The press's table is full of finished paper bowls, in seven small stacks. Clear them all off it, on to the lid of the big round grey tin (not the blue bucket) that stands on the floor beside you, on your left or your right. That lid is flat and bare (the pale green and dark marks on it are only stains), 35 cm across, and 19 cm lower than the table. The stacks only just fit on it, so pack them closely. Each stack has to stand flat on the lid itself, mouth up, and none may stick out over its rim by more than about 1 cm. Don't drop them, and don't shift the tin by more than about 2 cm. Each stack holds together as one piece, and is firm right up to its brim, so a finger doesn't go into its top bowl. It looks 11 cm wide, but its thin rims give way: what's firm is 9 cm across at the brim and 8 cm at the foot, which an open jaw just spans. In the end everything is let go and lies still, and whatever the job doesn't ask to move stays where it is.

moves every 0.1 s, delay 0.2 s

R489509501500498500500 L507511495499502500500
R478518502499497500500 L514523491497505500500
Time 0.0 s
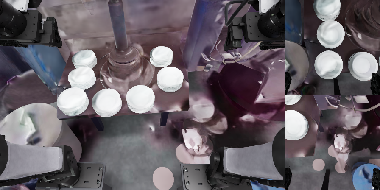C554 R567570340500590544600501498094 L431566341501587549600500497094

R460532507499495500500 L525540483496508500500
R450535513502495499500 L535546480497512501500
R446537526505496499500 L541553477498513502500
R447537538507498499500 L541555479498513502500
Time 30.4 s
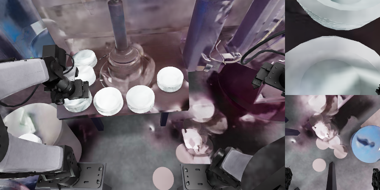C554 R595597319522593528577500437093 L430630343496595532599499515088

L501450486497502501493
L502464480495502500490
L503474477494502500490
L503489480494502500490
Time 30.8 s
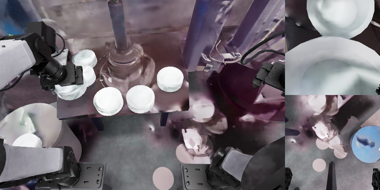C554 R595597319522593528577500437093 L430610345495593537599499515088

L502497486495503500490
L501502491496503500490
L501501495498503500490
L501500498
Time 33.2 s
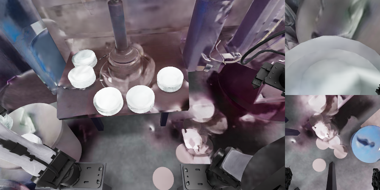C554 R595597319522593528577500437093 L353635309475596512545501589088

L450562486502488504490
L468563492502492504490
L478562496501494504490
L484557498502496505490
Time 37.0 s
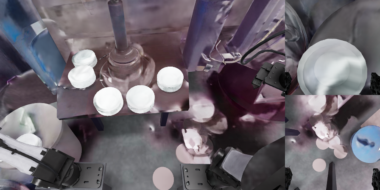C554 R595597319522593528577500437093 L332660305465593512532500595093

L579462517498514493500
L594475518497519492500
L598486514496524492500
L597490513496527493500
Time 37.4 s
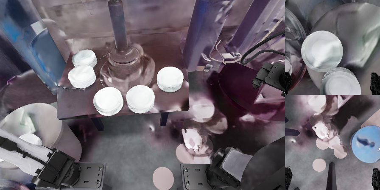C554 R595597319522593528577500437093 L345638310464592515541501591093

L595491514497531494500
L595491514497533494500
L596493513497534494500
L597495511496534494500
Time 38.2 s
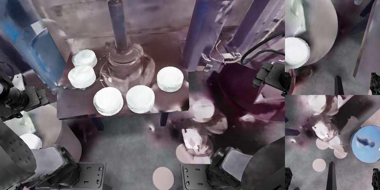C554 R595597319522593528577500437093 L401621326480592533589503546093

L589495492492531495500
L585490491493530497500
L576482489495528498500
L568477488497526499500
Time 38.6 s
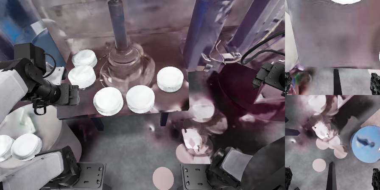C554 R595597319522593528577500437093 L432617329497593536600501504093

L550481485497519500500
L536486484496515501500
L515496488496506502500
L503501492496500502500
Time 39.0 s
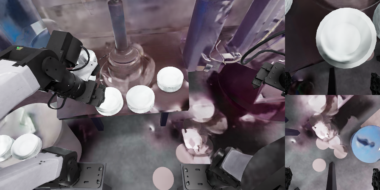C554 R595597319522593528577500437093 L455609327511593534595500469093

L497506495496497502500
L497505497497497501500
L498505498498498501500
L498504499498498501500
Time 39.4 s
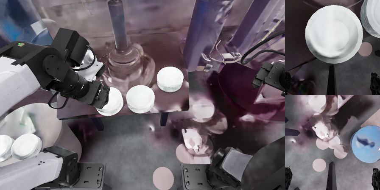C554 R595597319522593528577500437093 L458607325512594532594500465093

L498504499498498501500
L498504499498498501500
L499504499498498501500
L499504499498498501500
L499504499
L499504499
L499504499
L499504499
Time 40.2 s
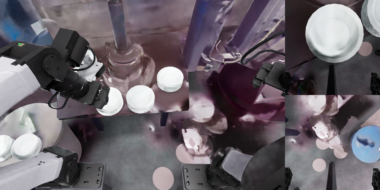C554 R595597319522593528577500437093 L458608325512594532594500466093

L499503499
L499503499
L500503499
L500503499
L500503499
L500503499
L499503500
L499503500
L499502500
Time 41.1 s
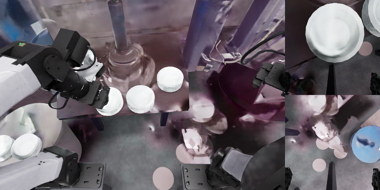C554 R595597319522593528577500437093 L458608325511594531594500466093

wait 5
L501515501
L502529502
L504547502
L506557505
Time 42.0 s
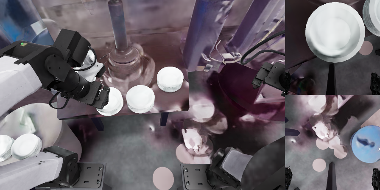C554 R595597319522593528577500437093 L458609324511595530594500467093

L510553513503500499500
L512546522506500498500
L514529532507500497500
L515517537508500497500
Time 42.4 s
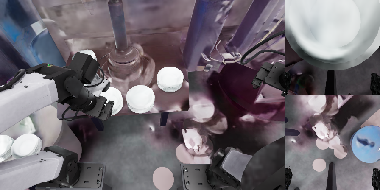C554 R595597319522593528577500437093 L458627323508597524594500467093

L516507539508500497500
L515501540508500497500
L515496540508500497500
L515495538507500497500
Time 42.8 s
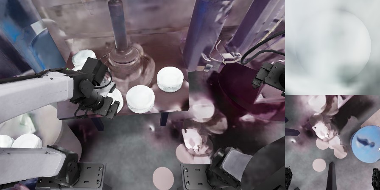C554 R595597319522593528577500437093 L461635330508597524594500467093

L510496527506500498500
L507496518505500498500
L504496511504500498493
L504497509504500499493
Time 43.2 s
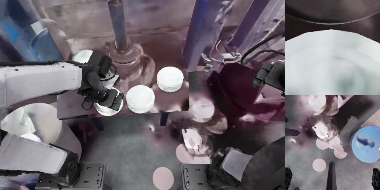C554 R595597319522593528577500437093 L464635338509596527594500467093

L504486508504500499486
L503475508504500499486
L503458506503500499486
L502444503503500498493
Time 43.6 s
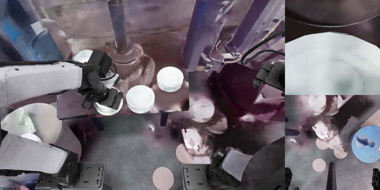C554 R595597319522593528577500437093 L464634339509596528594500467086

L498438499503500498493
L494439495501501499493
L490453491
L488465491
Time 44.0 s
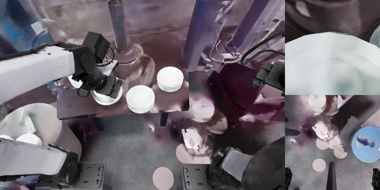C554 R595597319522593528577500437093 L465618342511594532595500467086

L489481491
L493489492
L498492495500503499490
L500491498502503498490
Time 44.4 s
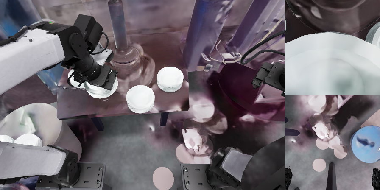C554 R595597319522593528577500437093 L462609341508595530595501469086

L501490501503503498490
L501490502504503498490
L501490502504503497490
L501490502504502497490
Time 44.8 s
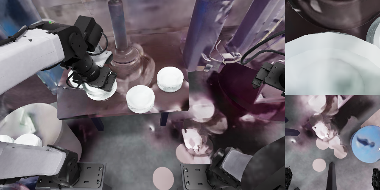C554 R595597319522593528577500437093 L461609339508596528595501469086

L501490502504502497490
L501490502504502497490
L502490502504502497490
L502491502504502498490
L501491502504502498490
L486493500504498498490
L472494497504494498490
L447499493503487498490
L432508486502483498490
L422516482500481498490
L422519481500482499490
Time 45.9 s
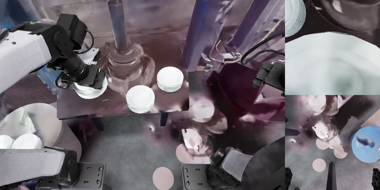C554 R595597319522593528577500437093 L449608339504595532598502482086

L424522484502484499490
L425524487504485499490
L426529491506486499490
L425533495506487500490
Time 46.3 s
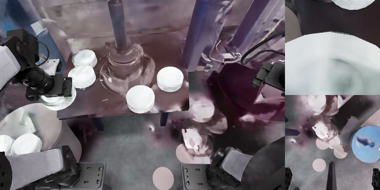C554 R595597319522593528577500437093 L421614331495596527599501513086

L426541498506488501490
L426543501507489502490
L430550511507492503490
L433555519508494504490
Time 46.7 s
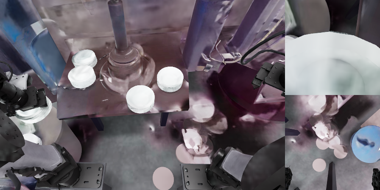C554 R595597319522593528577500437093 L396626324491597524593500537086

L453561534508501505490
L466560545510506506490
L475555542511508508490
L481552536511507508490
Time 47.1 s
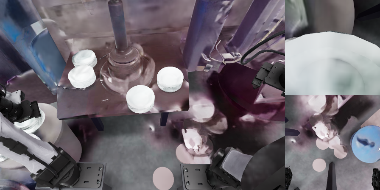C554 R595597319522593528577500437093 L380651325493598520588497547086

L485548528511506508490
L489548521510505506490
L494540516508505505490
L498532512507505504490
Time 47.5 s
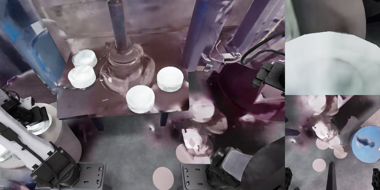C554 R595597319522593528577500437093 L376668331490597523589499545086

L498523511507505504490
L500521510506505503490
L502515508505505502490
L503508507504505501490
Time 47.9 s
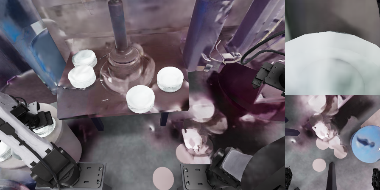C554 R595597319523593528577500437093 L374678332487596525589500545086

L502502508505505501490
L503501507504505501490
L504501507504505501490
L504502506504505500490
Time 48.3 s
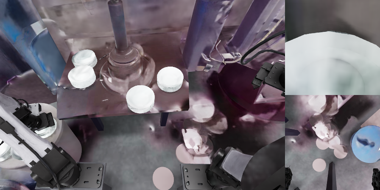C554 R595597319523593528577500437093 L374681333487596526590501544086

L505502506504505500490
L505502505503504500490
L505502505503504500490
L505502505503504500490
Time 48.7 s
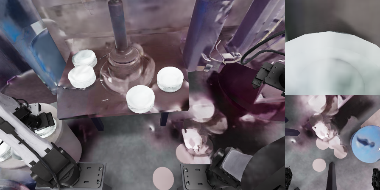C554 R595597319523593528577500437093 L374681333486596526590501544086

L505502505503504500490
L505502505503504500490
L506502504503504499490
L506503502502504499490
L506503500501502499490
L505502499
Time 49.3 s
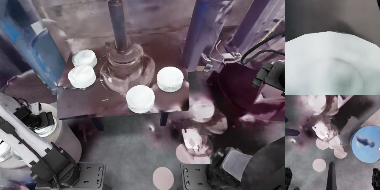C554 R595597319523593528577500437093 L374681334486595528591501542086

L505502498
L504502498
L504502498
L504502498
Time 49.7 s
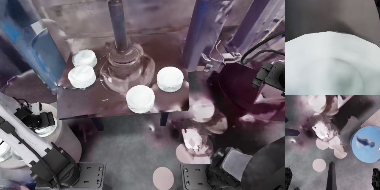C554 R595597319523593528577500437093 L374681335486595529591501542086

L504502498
L504502498
L504502498
L503501499
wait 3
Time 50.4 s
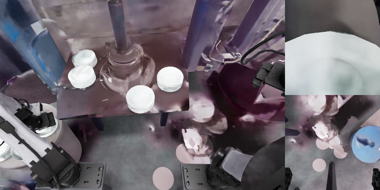C554 R595597319523593528577500437093 L375681334487595529591500541086

L501502500
L501505500
L501505500500501499514
L501505500500501499509
L501491500500500499507
L499474500
L498451500
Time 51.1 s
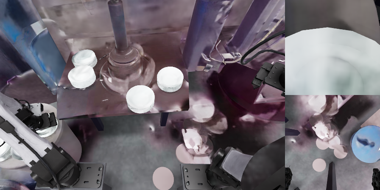C554 R595597319523593528577500437093 L375682334488595530591499540093

L498431500
L499419495
L505420487498498498500
L514425472496496496500
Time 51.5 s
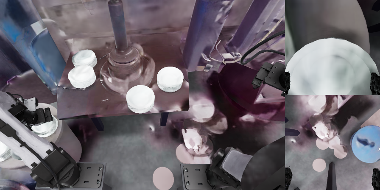C554 R595597319523593528577500437093 L374669336485594532592501540093

L520427461495495495500
L539432466495500495500
L557438473495506495500
L575451484494514494500
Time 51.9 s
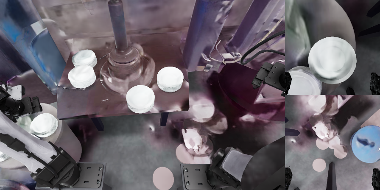C554 R595597319523593528577500437093 L376644332482593534591502541093

L586460492493519493500
L588466496493521493500
L587467496493520494500
L584468496494519496500
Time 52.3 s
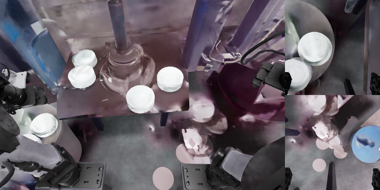C554 R595597319523593528577500437093 L395626333488592536597503524093

L581465497495518497500
L577466497496517499500
L574468496497517501500
L573477491498517502500
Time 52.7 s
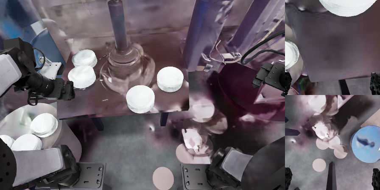C554 R595597319523593528577500437093 L429617337505594534599499488093

L572482489498517502500
L571484487500516503500
L570483489501516502500
L565485490501514503500
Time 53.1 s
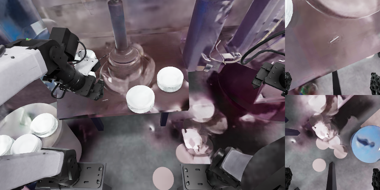C554 R595597319523593528577500437093 L458613334516594529591497458093

L560487491501512503500
L546487494502508502500
L535486497503504502500
L515487503503499501500
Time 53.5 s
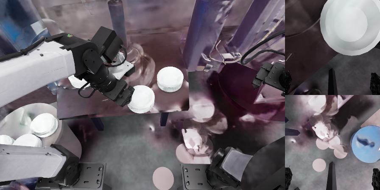C554 R595597319523593528577500437093 L480612330521595523578497438093

L504487506504496501500
L496488508504494501500
L495488508504494501500
L495488507503494501500
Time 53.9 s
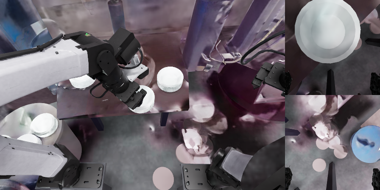C554 R595597319523593528577500437093 L488612328522595521574497433093

L496488507503495501500
L496488507504495501500
L495489507503495501500
L495489507503495501500
L495489507503495501500
L495489506503495501500
L495489507503495501500
L495489507503495501500
L495489506503495501500
L495489506503495501500
L499501506502497500500
L502512505502499499500
L503528506
L501542506
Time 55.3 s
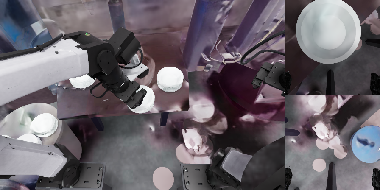C554 R595597319523593528577500437093 L488612329523595522575497434093

L505543511
L510539518503499498500
L517522527505499497500
L520510531506499497500
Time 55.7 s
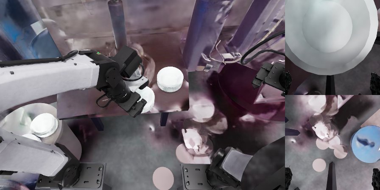C554 R595597319523593528577500437093 L488627328520596518575497434093

L521500533506498497500
L523492535506498497500
L523488536506498497500
L520489532505498497500
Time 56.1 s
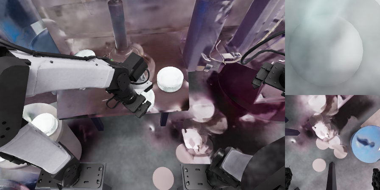C554 R595597319523593528577500437093 L493635335521596518575497434093

L512491523504498498500
L506491515504498499500
L503490511503499499493
L502490510503498499493
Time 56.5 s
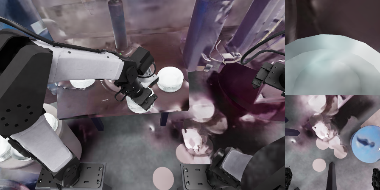C554 R595597319523593528577500437093 L497635340522595520575497433093

L502479509503498499486
L502469508503498499486
L501452506503498499486
L498439503503498500493
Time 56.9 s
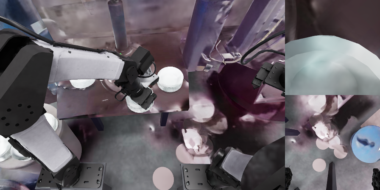C554 R595597319523593528577500437093 L498634340522595520575496433086

L490432499503497500493
L481430497503496501493
L474444494502495503490
L469456495501494504490
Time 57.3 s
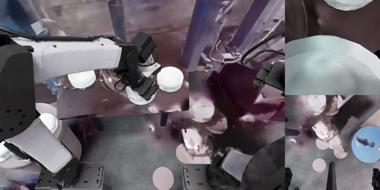C554 R595597319523593528577500437093 L499618342524594523575497433085

L473472497501495504490
L478479500501495503490
L485481502503497502490
L489481503504497501490
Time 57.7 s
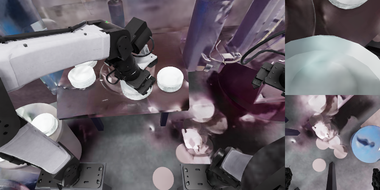C554 R595597319523593528577500437093 L495612340522595521576497435085

L490480505505497501490
L490480505505497501490
L490480505505497501490
L490480505505497500490
L491480505505497500490
L491480505505497500490
L491480505505497500490
L491480505505497500490
L491480505505497500490
L500500500500500500490
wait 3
L484500502502495502490
L470500502503491503490
L446501501503482503490
L428498503503475502490
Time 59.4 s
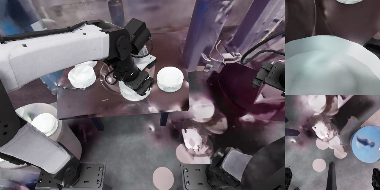C554 R595597319523593528577500437093 L493613339521596520576497435085

L415497503504469501490
L412499501504466501490
L411504495502464501490
L412506492501463501490
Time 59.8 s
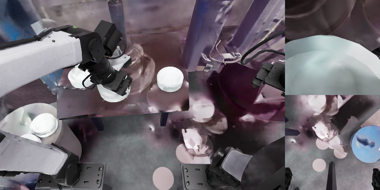C554 R595597319523593528577500437093 L471613339515596526589498455085

L412508489501462501490
L414510486501462502490
L416511483501462502490
L417512482502462502490
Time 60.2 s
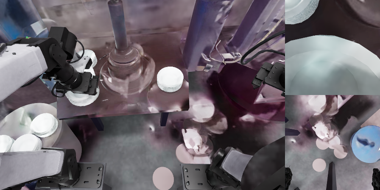C554 R595597319523593528577500437093 L442615337503595530600498494085

L417514481503463502490
L418515480503464503490
L419520486502468503490
L419527492501472503490
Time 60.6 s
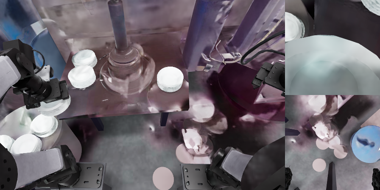C554 R595597319523593528577500437093 L411620328489595528591498542085

L418533500501477503490
L416532506503480504490
L413528515504483506490
L408524522506485508490
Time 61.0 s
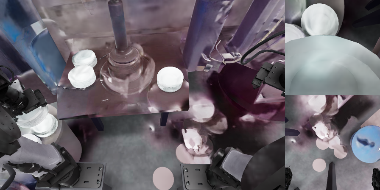C554 R595597319523593528577500437093 L391631323485597520576498565085

L407524524505486509490
L408527521504486509490
L421535516503487507490
L432543512502488506490
